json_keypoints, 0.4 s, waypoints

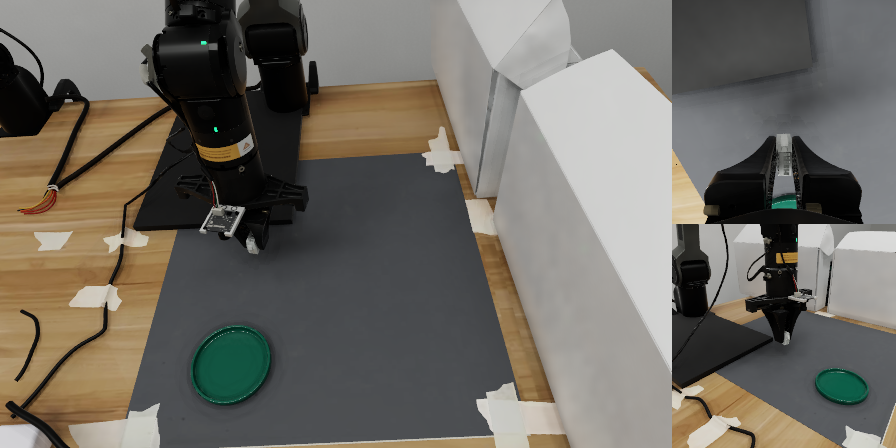R 327 -9 47, 7 -2 -100, 20 98 0, 12. Camera 640 124 446, -63 -7 -77, -1 100 -8
{"arm": {"points": [318.4, -6.9, 167.0, 323.8, -24.5, 47.3, 330.1, 6.9, 47.3]}}

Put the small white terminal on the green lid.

{"arm": {"points": [398.0, -15.9, 179.5, 404.5, -28.4, 59.8, 408.7, -7.1, 59.8]}}
